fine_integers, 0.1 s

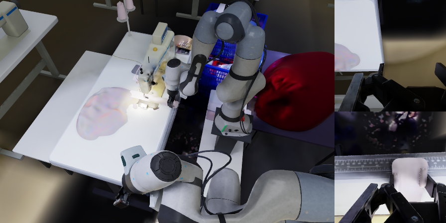R 352 -329 12, 0 1 -100, 2 100 1, 55. L 349 335 394, 46 -1 -89, 1 100 0, 88. Camera 136 519 1184, 16 -55 -82, -96 -28 0
35229,-32943,1243,331,31386,110,5499,34934,33479,39428,156,26604,-87,8773

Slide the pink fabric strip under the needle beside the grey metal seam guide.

35230,-32941,1243,352,31385,110,4339,34934,33478,39431,157,26604,-87,8775
